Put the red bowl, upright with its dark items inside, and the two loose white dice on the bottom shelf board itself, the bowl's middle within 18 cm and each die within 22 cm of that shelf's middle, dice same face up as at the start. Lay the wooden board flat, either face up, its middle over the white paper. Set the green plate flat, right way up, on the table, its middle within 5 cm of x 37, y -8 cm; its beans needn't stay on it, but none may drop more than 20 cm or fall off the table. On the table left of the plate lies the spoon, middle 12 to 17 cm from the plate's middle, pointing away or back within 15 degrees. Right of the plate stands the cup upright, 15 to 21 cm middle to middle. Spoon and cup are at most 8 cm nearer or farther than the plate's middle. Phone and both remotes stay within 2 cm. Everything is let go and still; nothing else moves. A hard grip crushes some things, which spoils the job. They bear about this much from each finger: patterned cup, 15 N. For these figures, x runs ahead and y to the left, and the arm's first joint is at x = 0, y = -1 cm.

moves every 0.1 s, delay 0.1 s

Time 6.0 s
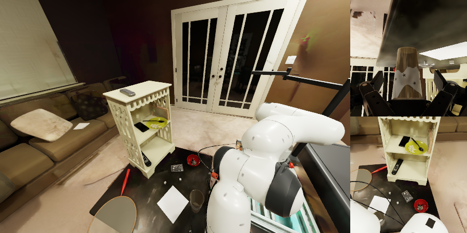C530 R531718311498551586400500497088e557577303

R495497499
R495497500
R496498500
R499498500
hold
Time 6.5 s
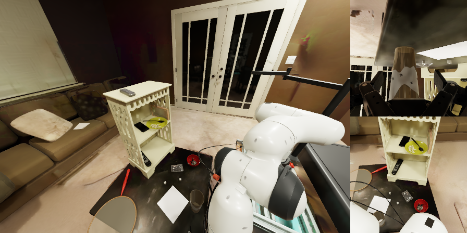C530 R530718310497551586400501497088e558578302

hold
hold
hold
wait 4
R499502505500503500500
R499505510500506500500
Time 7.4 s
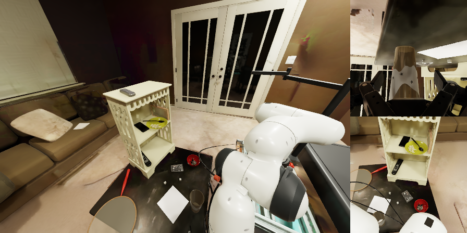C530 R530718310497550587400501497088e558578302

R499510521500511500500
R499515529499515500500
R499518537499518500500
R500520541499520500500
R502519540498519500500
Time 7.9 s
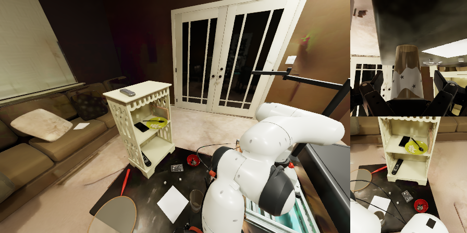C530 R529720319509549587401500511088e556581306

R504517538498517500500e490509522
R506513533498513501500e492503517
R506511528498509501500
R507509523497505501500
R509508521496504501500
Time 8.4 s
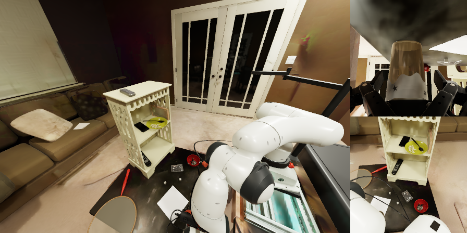C530 R530724334525547585404500528088e552584314

R510507518496503501500
R510504515497502501500
R507502508497501501500
R505501503497501502500
R504500501497501502492
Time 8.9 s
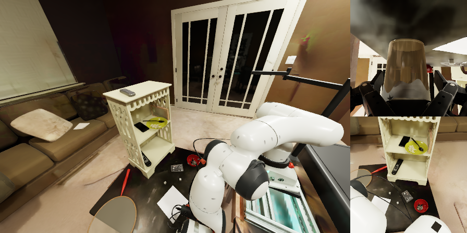C530 R532726340527547584405501530088e551585316

R503500500497501502492
R503500501497501502494
R503500501497501502500
R503499502497501502500
R503498502
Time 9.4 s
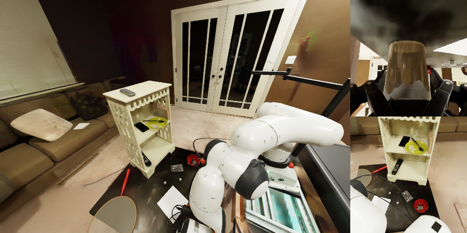C530 R532726339527549583405500531080e551584316

R502497502
R501498501
hold
hold
R499498499
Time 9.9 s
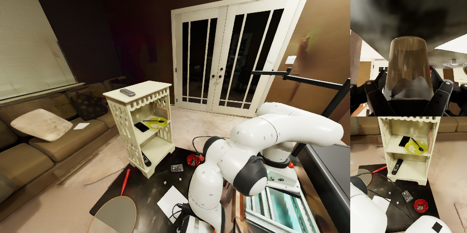C530 R533725340528550582405500532080e550581317

R499495499
R499487499
R499481498e498480494
R499474498e497473494
R500469499
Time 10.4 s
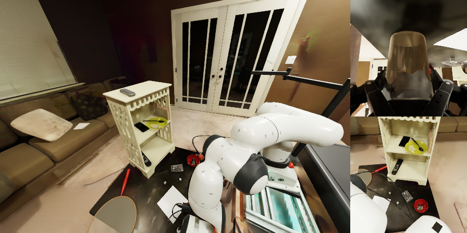C530 R533722340527550582405500531080e549578317

R501464500
R502460500
R503458500
R503457500
R504462500
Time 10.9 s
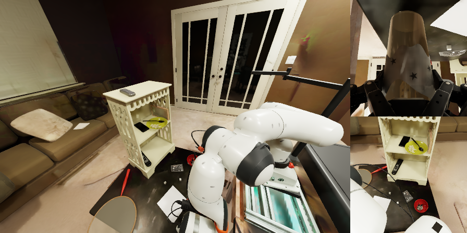C530 R532710340526550583405499530080e548566317

R504468499
R505479499
R505489498
R505496498
R504500497
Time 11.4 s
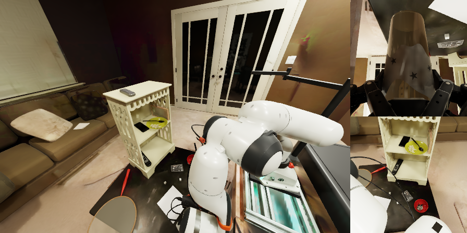C530 R532700341525550583404499529080e548556317

R503501497
R502501496
R501500497
R500500497
R499500498
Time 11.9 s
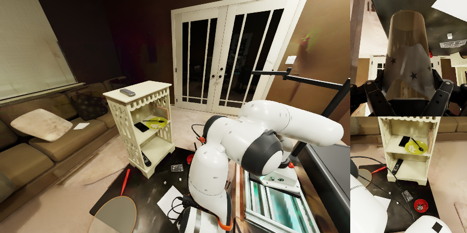C530 R533700340526550582405499531080e548556317

R498501498
R498501499
R498501500
hold
hold
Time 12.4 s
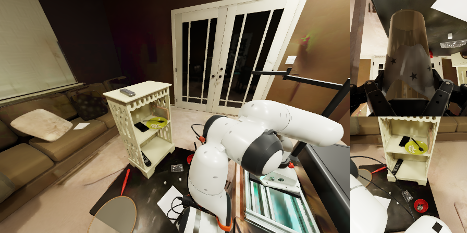C530 R533700340527551582405499532080e548555317

hold
hold
hold
R503498509501499499500
R506495518
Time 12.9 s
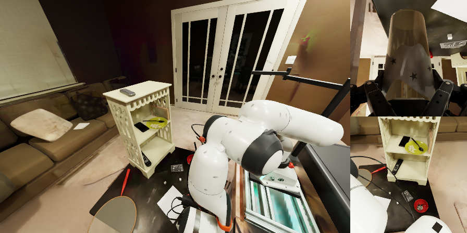C530 R533700340527551582405500531080e548555317

R511491530501498500500
R516487540500497500500
R515485540499496501500
R515481542499495501500
R515479543499495502500
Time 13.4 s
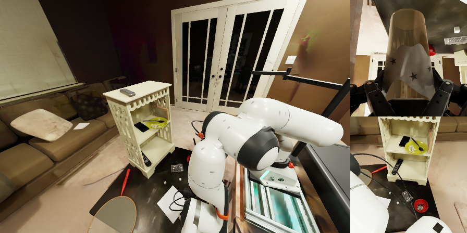C530 R536699351528549583405502531080e547553320

R517479544499495503500
R514482533499496503500
R515484533498496503500
R515485535498495503500
R516485540498495503500
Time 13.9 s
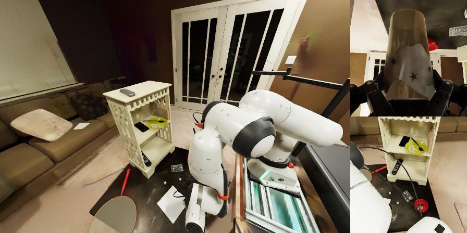C530 R541695366526548584404502528080e546546325

R514487531499496503500
R515488532498496503500
R515489534498496503500
R516489540498495503500
R514490531498496503500
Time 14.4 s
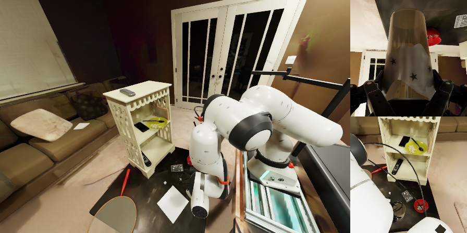C530 R546693380522548585403502524080e546543328

R515492532498497502500
R515493533498496502500
R516494538498496502500
R514495529497497503500
R515497530497497502500
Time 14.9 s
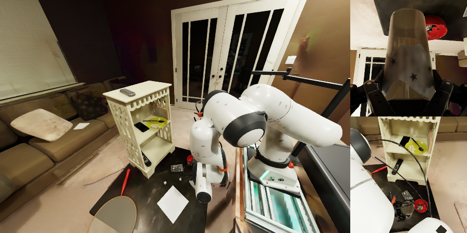C530 R551691394519548586402502521080e545542332

R515499532497497502500
R517501538498496502500
R515502529498497502500
R517505531498497502500
R517508533498497502500
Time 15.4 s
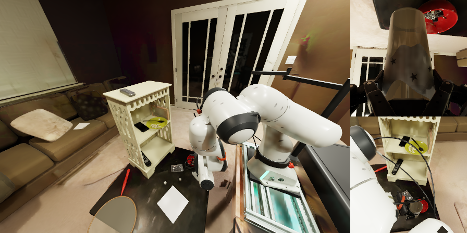C530 R555691407517548586402501519080e544543336

R518510538498496502500
R515509529497497501500
R516511530497497501500
R515513532497497501500
R515515538498497502500
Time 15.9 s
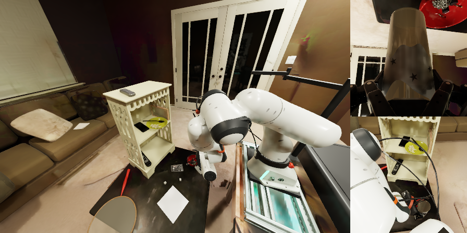C530 R561692420514548587401501515080e542547340

R512514530498497502500
R512518531497497502500
R512520533497497502500
R514521538497497501500
R511518529497498501500
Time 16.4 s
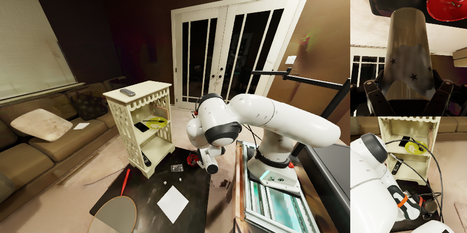C530 R566695434511548587401501512080e541554345

R512524528497498501500
R511529528497497501500
R508526522497497502500e500525523
R507530517497498501500e501526523
R505533512497499502500
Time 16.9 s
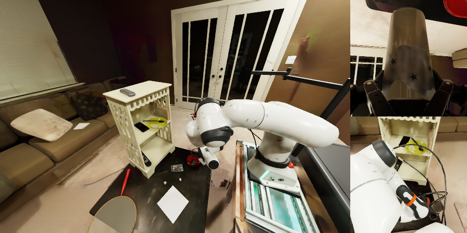C530 R570701445510548587401501510080e540563352

R501533506497498502500
R500533501497498502500
R499530499498498502500
R499527498498498502500e503516517
R499525498e504513519
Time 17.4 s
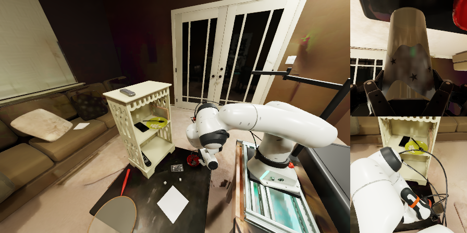C530 R571710447509549587401502510080e541570357

R500523499
R500523500499499501508
R499522500499498501508
R499519499499498500506
R499518499e505508520
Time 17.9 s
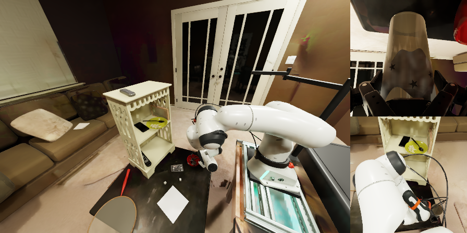C530 R571717447509550586401500511088e542575361

R499516499e505506522
R500516499
R500514500
R499513499
R498513498e505505519
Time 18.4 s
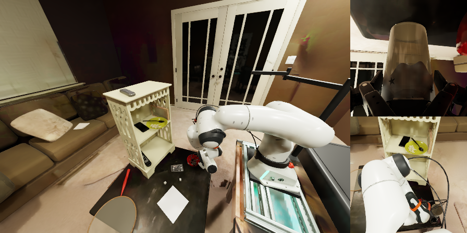C530 R571721448510549586401501511088e543577365

R498511498e504503517
R499509498
R499507499
R498505499
R497505498
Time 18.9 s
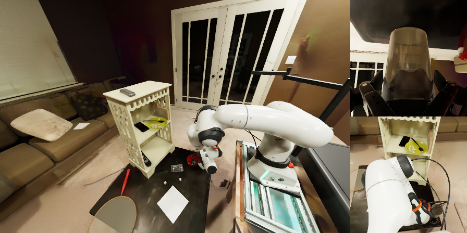C530 R571723448510549586401501511088e544578368

R498504497
R499503498
hold
hold
hold
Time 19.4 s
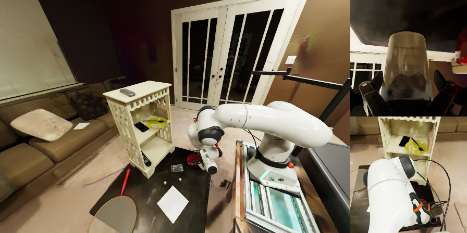C530 R571724447508550586400501509088e544578370

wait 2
R500500496
R500500492
R499499484
R499498478
R500493472e496489493
R501487468e495484490
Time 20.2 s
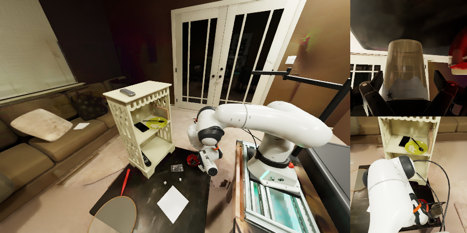C530 R569726443507551586400500508088e544578369

R501476465
R501466463
R496459466501499499460
R491456467501496498460
R484463473500491497460
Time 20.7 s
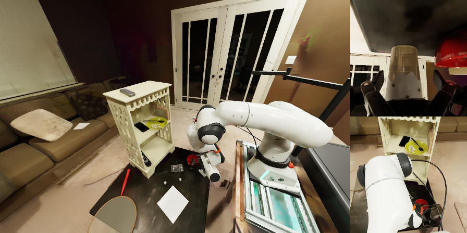C530 R567722431505552585400500506080e543573366

R478471478499486496460
R471481484498481495461
R467488488497478494471
R467492492497478494481
R470493495498479494491
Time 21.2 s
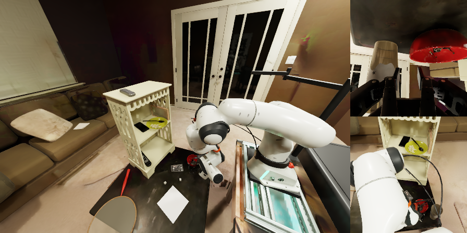C530 R556718424489555583401502485030e541567358

R476493496499483494500
R480493496499486495500
R482494496499488495500
R484494497499489496500
R487495497499491496500
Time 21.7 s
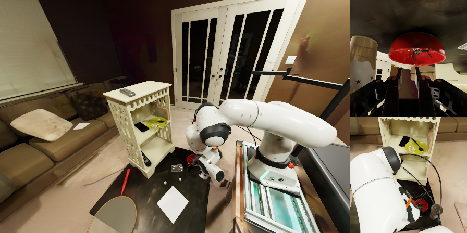C530 R546718422475557578406506466025e541566355

R490495498499492496500
R491495498499493496500
R491495498499493496500
R491495498499494496500
R493495498499495497500
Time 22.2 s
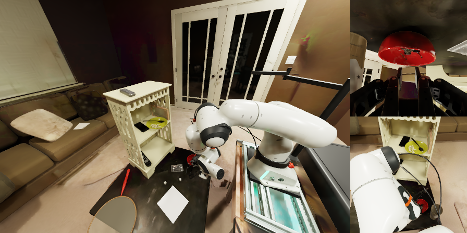C530 R542718421468559575410507457025e541566354

R496495498499497497500
R499495499500498497500
R500495499500499497500
R500494499500499497500
R501494500500499497500
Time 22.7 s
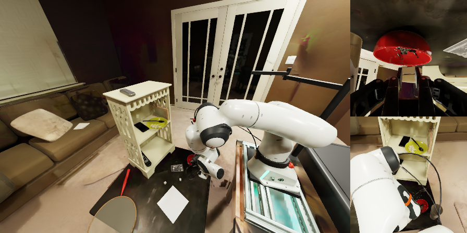C530 R540718421466559573411507454025e540566354

R502495499
R502496499
R503497499
R503497500
R503498500
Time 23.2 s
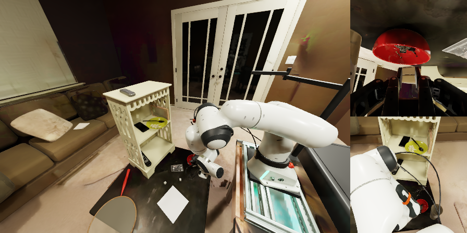C530 R540718421467560573412509453025e540565352

R502499501
hold
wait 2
R496501501
R491503502
R481506503499502500500
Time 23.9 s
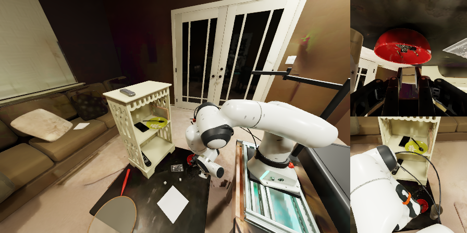C530 R540717421467560573412509453025e540565352

R472509504499503500500
R467514506499504499500
R467518508499504499500
R474523511499503499500
R482527513
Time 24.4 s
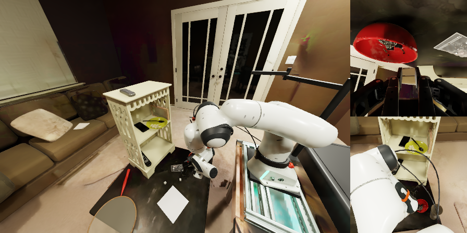C530 R530718421469561573411509455025e540565353

R491532514
R496535513
R498535511
R499533510e505530520
R499529508e505526520
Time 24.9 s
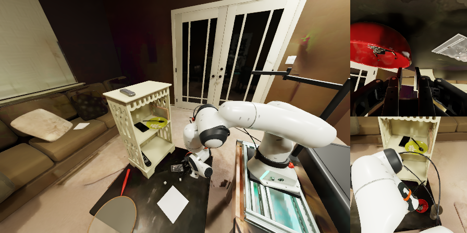C530 R526724425470561573411509456025e541570357

R499526506
R498520504
R498516502
R498514500
R499513500
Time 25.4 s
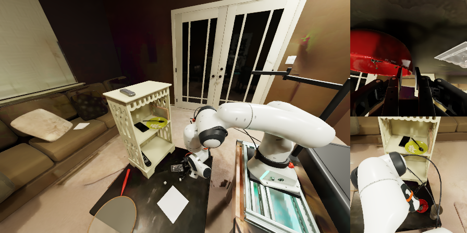C530 R526728427471562573411510456025e542574361

R500512500500500501475
R501511501500501501475
R501508501500500501477
R500504502501500501487
R500502501500500501491
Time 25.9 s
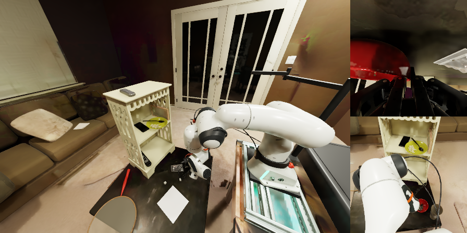C530 R526731426471562573410509456009e542576362

R500502501500500501491
R500502501500500501491
hold
hold
hold
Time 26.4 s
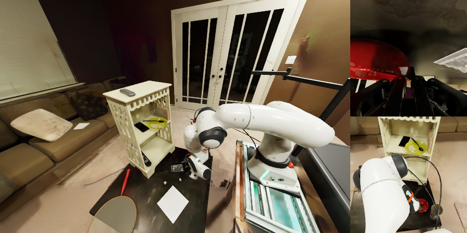C530 R525731427471561573410509457009e542575362

hold
R500498500
R500495500
R500487500
R500479500
R500472500
R500464500e496464501
R500462499e496462500
R501463499
R502469498
R503475497
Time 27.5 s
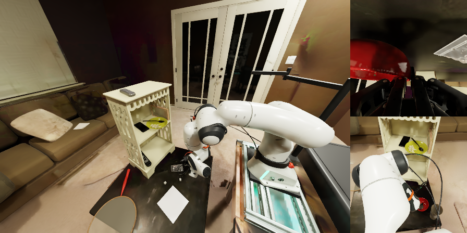C530 R525726427471561573410509457009e542571363

R503479497
R502482497
R502484497
R503488497
R504493497
